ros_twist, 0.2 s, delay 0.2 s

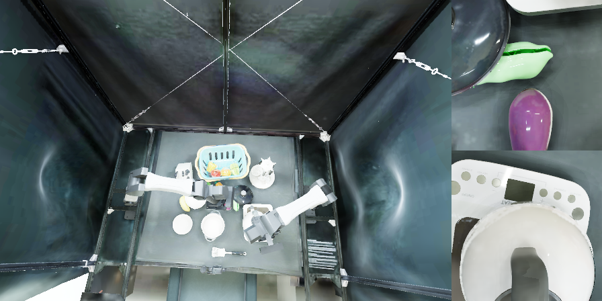R -108 -177 171, 1 2 -100, -26 96 1, 18. L -17 24 80, -5 -41 -91, -100 10 1, 47. Camera -268 -30 1331, 39 1 -92, 2 -100 0

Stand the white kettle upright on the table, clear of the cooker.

right_twist: {linear: {x: -0.105, y: -0.102, z: -0.005}, angular: {x: -0.01, y: 0.02, z: 0.04}}
right_gripper: {position: 0.000}
left_twist: {linear: {x: 0.000, y: 0.000, z: 0.000}, angular: {x: 0.00, y: 0.00, z: 0.00}}
left_gripper: {position: 0.047}
